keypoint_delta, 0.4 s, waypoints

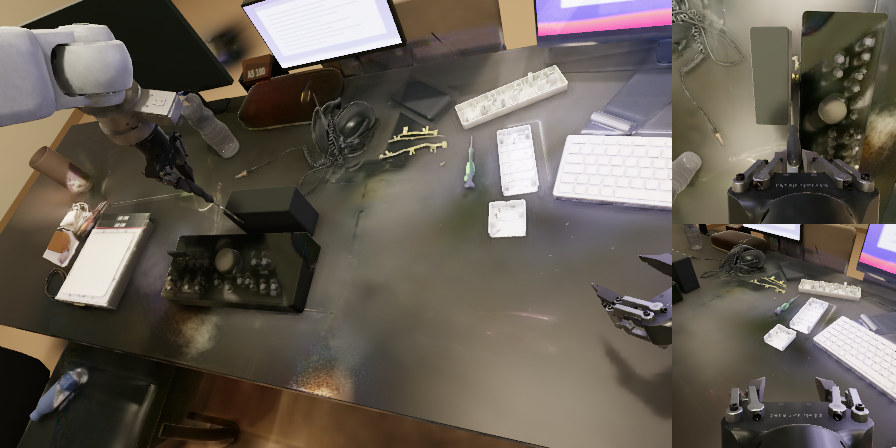R 112 552 230, -31 64 71, 92 0 40, 61. L -516 473 509, -27 95 13, -23 7 -97, 19. Camera 710, -35 76 55, 91 41 0

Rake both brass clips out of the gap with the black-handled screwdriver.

R501499502494500496503503499 L501546497506499517498501479
